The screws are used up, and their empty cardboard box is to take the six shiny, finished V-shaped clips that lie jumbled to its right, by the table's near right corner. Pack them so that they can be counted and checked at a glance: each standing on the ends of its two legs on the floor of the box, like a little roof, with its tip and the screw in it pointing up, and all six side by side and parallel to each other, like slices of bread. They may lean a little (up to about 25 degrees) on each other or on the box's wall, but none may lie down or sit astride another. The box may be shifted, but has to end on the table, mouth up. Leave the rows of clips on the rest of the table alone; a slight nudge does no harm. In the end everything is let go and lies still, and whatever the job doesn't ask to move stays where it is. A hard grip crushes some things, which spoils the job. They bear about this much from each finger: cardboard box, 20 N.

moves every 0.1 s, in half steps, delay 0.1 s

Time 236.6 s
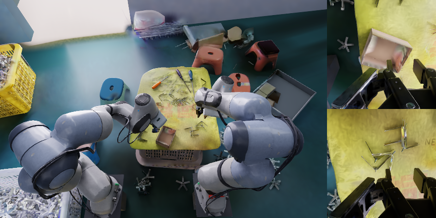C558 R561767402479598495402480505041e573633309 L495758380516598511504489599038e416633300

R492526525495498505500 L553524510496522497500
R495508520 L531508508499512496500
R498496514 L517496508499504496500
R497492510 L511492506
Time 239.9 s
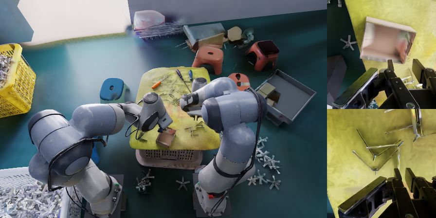C558 R557790410505599484401507512015e561642338 L504762381518598507516490598036e424633308

R501504496
hold
hold
hold
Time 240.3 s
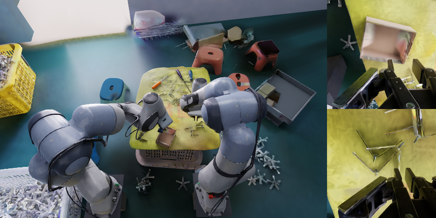C558 R557791410505598483401507512015e561642339 L504762381518598507516490598036e424633308

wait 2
R499504504
R499506506
R499510506
R501512508
R501510508
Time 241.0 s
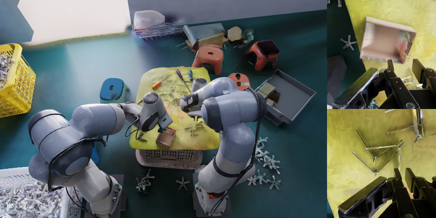C558 R557791410505599484401507512015e561642339 L504762381518598507516490598036e424633308

R499506508
R499506508
R499508508
R499512508
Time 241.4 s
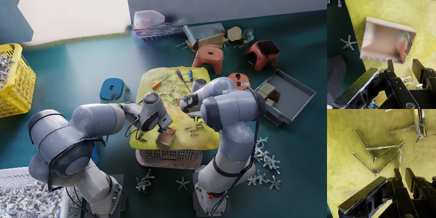C558 R557793410506598484401508512015e561643340 L504762381518598507516490598036e424633308

R499516506
R499516506
R499516504
R497514504
